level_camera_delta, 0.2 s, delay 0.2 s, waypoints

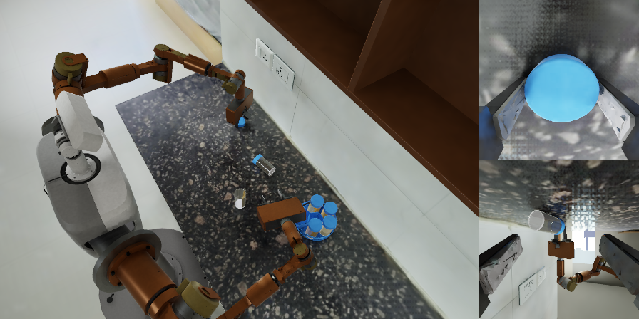R 125 1119 566, -25 39 89, -96 0 -27, 63. L 6 1172 974, 1 100 0, -53 0 -85, 50. Camera 1185, 0 84 55, 100 0 0

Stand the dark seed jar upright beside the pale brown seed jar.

R500500500501499500499 L500460494501501501516
